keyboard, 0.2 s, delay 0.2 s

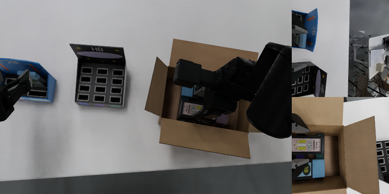R 136 690 148, -29 96 -6, 17 11 98, 53. L -280 584 186, 13 68 72, 99 -12 -7, 59. Camera 803, 0 97 24, 100 0 0

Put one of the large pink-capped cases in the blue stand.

R> a1 f6
